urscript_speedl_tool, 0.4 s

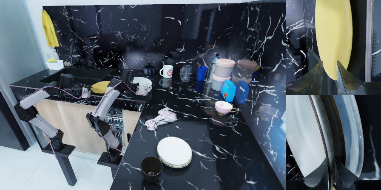R -73 498 952, 40 54 74, -15 84 -53, 7. L -377 492 957, 76 30 58, -11 93 -34, 16. Camera 549, 0 49 87, 100 0 0

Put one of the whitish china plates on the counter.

speedl(in_tool([0.010, -0.078, -0.071, 0.22, 0.06, 0.02]), a=5) # right
rq_move(255) # right
speedl(in_tool([0.040, -0.023, 0.085, -0.04, -0.01, -1.38]), a=5) # left
rq_move(209) # left
